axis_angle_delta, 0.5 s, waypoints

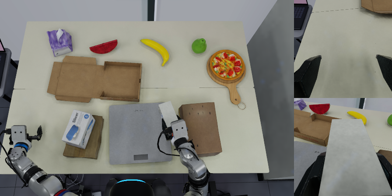R 325 -133 160, 91 26 -32, 28 -96 0, 50. L 339 451 63, 84 6 -53, 0 -99 -11, 82. Camera 65 -31 1081, 36 -2 -93, -4 -100 0

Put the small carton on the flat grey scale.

right position: -1.5 6.8 -5.9; rotation: 0.09 -0.24 -0.97 7.6; gripper: 3.9
